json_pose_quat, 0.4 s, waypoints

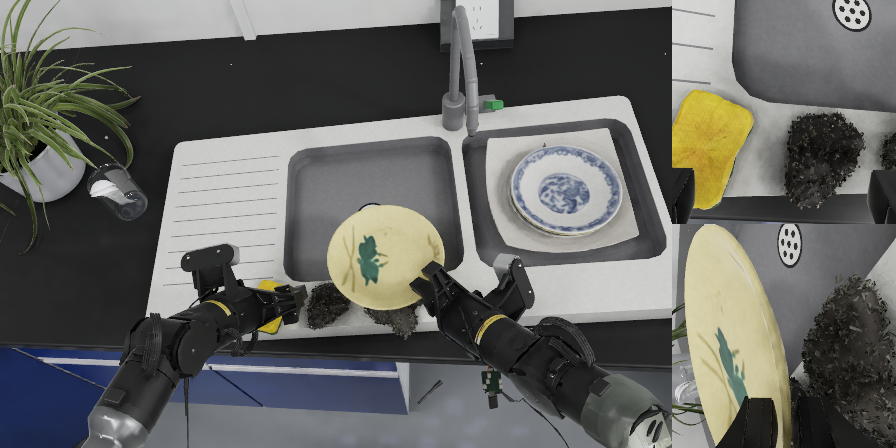R 305 5 143, 61 59 -52, -36 -38 -85, 5. L 290 217 159, 57 -21 -80, 5 -96 29, 72. Camera 19 -8 855, 48 17 -86, 7 -98 -16
{"right": {"position": [0.305, 0.005, 0.143], "rotation": [0.448, -0.806, 0.334, -0.195], "gripper": 0.005}, "left": {"position": [0.290, 0.217, 0.159], "rotation": [0.130, 0.946, 0.069, 0.289], "gripper": 0.072}}

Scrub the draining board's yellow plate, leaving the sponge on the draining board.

{"right": {"position": [0.303, 0.004, 0.140], "rotation": [0.444, -0.809, 0.333, -0.193], "gripper": 0.000}, "left": {"position": [0.303, 0.262, 0.114], "rotation": [0.027, 0.951, -0.143, 0.273], "gripper": 0.079}}
